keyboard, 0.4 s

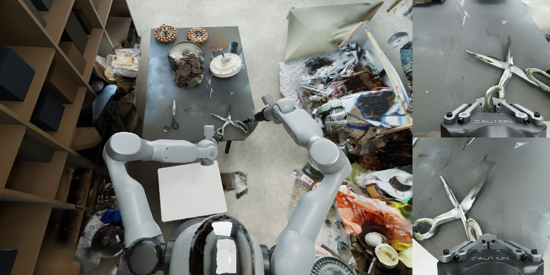R 208 1186 578, -48 85 19, 78 33 53, 0. L 62 1181 513, 20 76 62, 98 -19 -9, 12. Camera 1211, 0 92 38, 100 0 0

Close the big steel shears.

R> a31 r2 s43 k4 q2 L> f1 x12
